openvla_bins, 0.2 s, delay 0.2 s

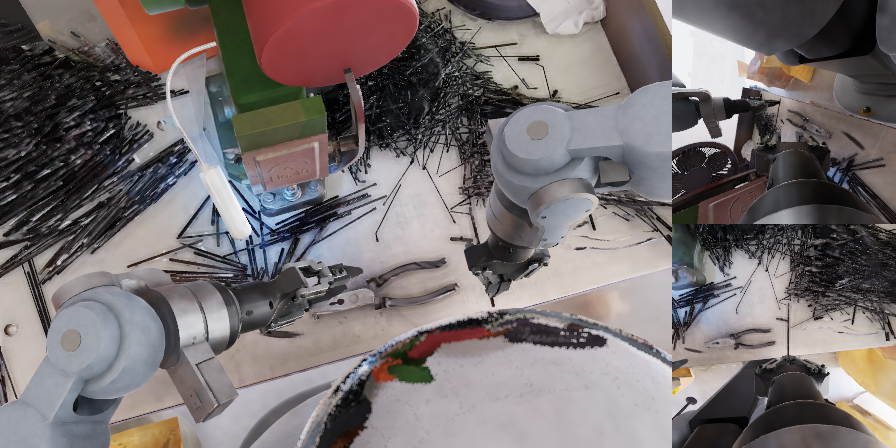R 193 85 909, 2 50 87, 99 -14 6, 3. L 13 64 839, 72 -14 68, -50 57 65, 34. Camera 943, 0 -27 -96

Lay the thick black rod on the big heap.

110 129 118 128 102 114 0 128 128 128 128 128 128 86
